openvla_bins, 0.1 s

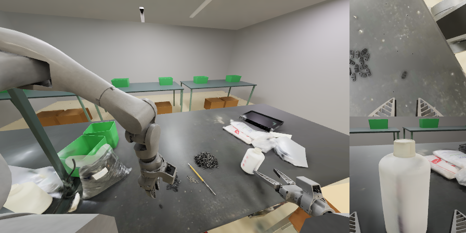R 543 331 604, -8 -16 98, 100 -3 7, 119. L -89 342 459, -1 87 49, -30 47 -83, 26. Base. Camera 693, 1 -87 -49

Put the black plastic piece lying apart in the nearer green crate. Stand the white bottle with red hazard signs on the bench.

127 124 137 128 128 128 252 130 135 135 129 137 133 55 128 128 128
